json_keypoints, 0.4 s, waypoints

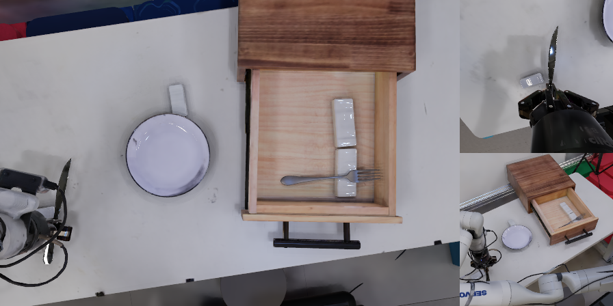R 237 412 60, 0 0 -100, 8 -100 0, 10. Camera 418 83 1003, 7 2 -100, 27 -96 0
{"arm": {"points": [237.9, 411.2, 180.2, 236.1, 426.7, 60.3, 238.7, 396.6, 60.2]}}

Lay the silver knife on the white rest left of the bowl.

{"arm": {"points": [167.5, 428.8, 169.1, 163.3, 438.7, 49.1, 171.3, 420.3, 49.0]}}
